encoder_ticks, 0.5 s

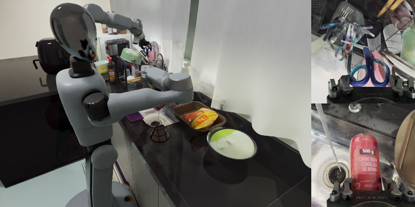R joints -147 -74 111 104 152 -20 69, 487 89 107, 45 19 -87, 39 -92 1, 55. L joints 88 70 -13 -83 -3 -25 24, 610 563 353, 54 44 -72, -61 79 2, 71. Camera -102 -878 758, 41 76 -51, 88 -48 0
371,1203,3306,3232,3779,1817,2828,55,3051,2849,1897,1108,2010,1766,2321,71

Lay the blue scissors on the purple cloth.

377,1197,3312,3233,3778,1813,2829,43,3045,2843,1891,1108,2015,1765,2327,58
